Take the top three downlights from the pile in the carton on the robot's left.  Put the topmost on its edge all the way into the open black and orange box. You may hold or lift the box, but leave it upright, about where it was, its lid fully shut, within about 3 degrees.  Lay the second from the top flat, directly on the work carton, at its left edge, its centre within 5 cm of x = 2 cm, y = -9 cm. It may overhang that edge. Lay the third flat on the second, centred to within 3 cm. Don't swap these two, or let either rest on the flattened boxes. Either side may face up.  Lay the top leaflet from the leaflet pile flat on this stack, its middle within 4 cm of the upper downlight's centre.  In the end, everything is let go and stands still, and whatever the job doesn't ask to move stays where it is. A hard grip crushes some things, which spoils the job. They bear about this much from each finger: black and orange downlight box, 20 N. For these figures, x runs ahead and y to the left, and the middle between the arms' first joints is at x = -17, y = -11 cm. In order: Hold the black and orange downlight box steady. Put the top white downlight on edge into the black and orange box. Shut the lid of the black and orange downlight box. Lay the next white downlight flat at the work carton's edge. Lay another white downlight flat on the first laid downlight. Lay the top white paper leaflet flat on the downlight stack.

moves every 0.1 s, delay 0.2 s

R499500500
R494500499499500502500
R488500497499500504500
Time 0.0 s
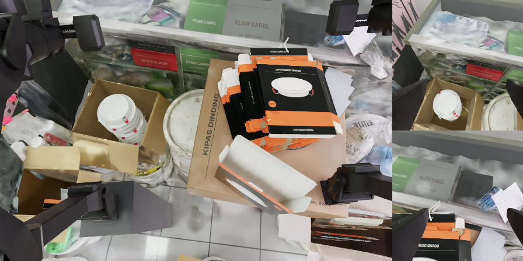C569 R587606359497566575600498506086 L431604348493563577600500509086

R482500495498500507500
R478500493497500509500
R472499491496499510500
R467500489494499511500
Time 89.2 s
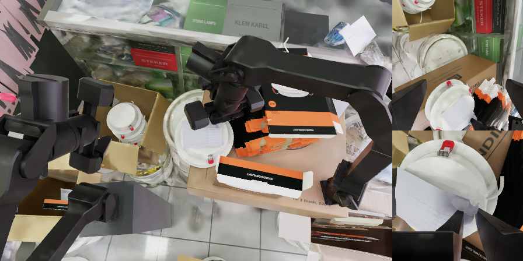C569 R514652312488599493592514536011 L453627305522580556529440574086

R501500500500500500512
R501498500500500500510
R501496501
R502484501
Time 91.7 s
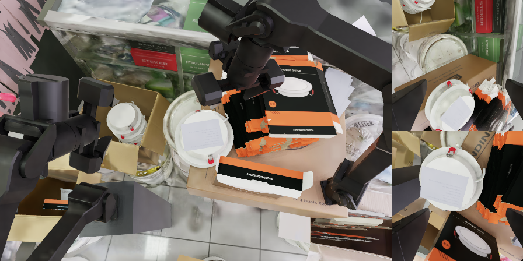C569 R518627314484598491592519535084 L453627305522580556529440574086

done
